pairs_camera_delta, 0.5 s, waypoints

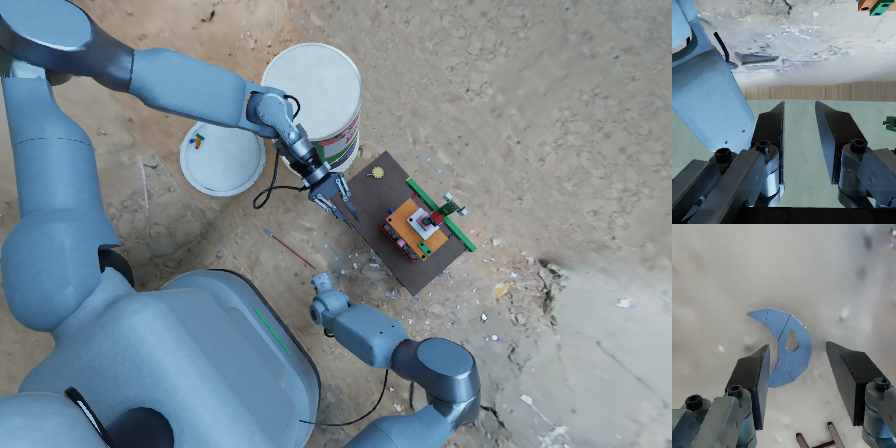R -13 252 1168, 1 14 99, 94 -34 4, 38. L 38 -5 790, 59 76 28, 77 -63 10, 20. Camera 1205, 0 -14 -99

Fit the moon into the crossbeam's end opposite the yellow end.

R: position x=+0 y=+1 z=-1 rotation rx=-0.4 ry=-0.2 rz=-0.2 grip=-38 | L: position x=+0 y=+0 z=+0 grip=+1
